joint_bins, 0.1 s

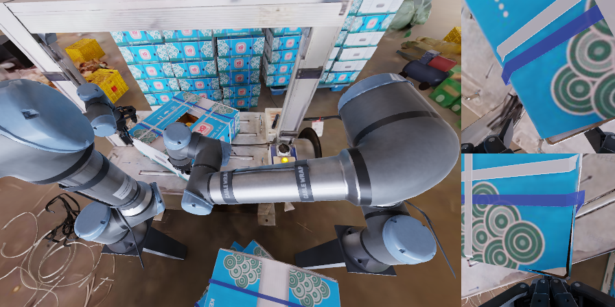R joints -4 -122 -83 -50 81 108, 235 257 144, 18 25 -95, -39 -87 -30, 0. L joints -57 -84 -131 -41 91 90, 438 601 140, 19 15 -97, -82 -52 -24, 88. Camera -115 3 757, 59 7 -80, 7 -100 -4

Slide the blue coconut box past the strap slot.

127 127 130 126 128 127 0 128 126 130 126 128 128 255
